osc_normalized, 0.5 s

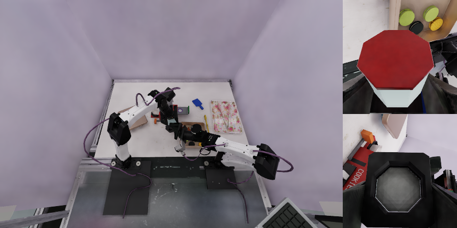R 187 -8 180, 30 88 -38, 0 40 92, 76. L 223 -3 179, -5 -39 -92, 7 -92 39, 63. Camera -164 14 945, 51 -1 -86, 0 -100 1

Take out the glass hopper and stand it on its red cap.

[-0.003, -0.010, -0.032, -0.034, 0.019, -0.004, -0.49, 0.001, 0.002, -0.001, -0.002, -0.001, 0.003, -0.82]
